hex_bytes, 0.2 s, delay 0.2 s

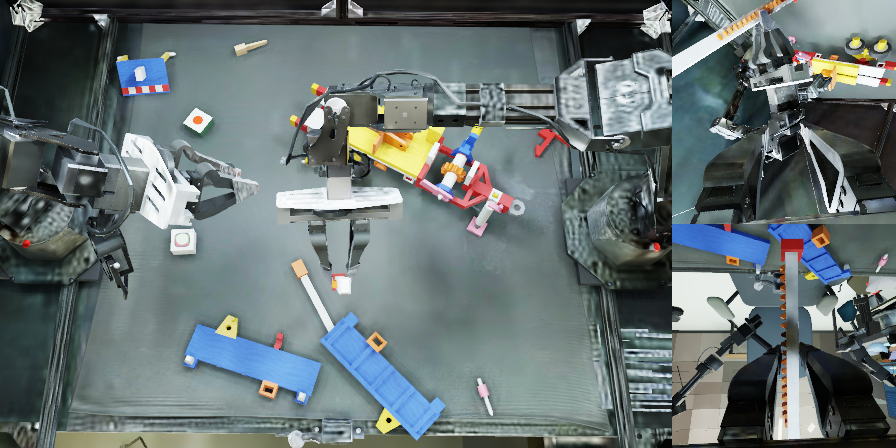R 7 770 223, 1 72 -70, 100 3 4, 15. L -101 621 285, 78 61 15, -54 51 67, 31. Camera 993, 0 93 35, 100 0 0

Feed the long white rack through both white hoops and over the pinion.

8017FA7FB800800800FFF8537548508127E49D4776
